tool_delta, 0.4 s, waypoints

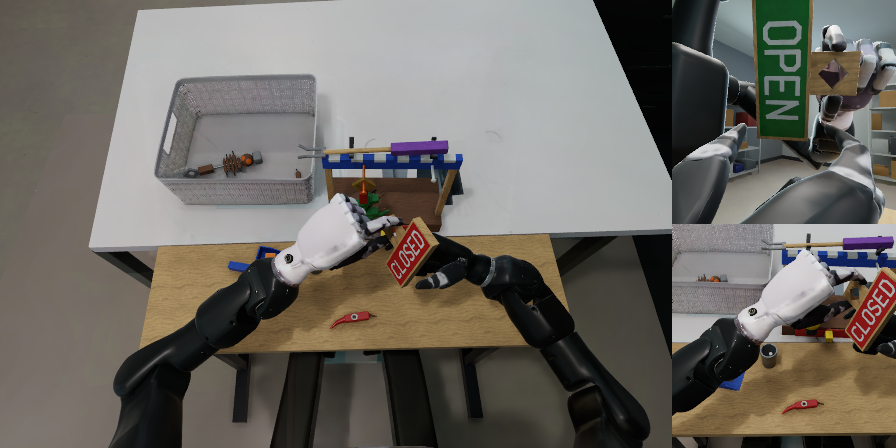R 79 612 239, -70 -50 -51, -57 -3 82, 64, tips 2 77 170, 3 155 186, -10 96 122, -27 101 119, -48 106 117. L 60 566 276, 90 32 29, 28 -95 16, 33, tips -4 100 165, -3 151 173, 7 109 114, 24 112 115, 42 111 114. Camera 862, -4 89 45, 100 4 0

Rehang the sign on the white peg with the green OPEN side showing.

R498500512500501500497t500500500r500500500 L500500500500500500467t500500500
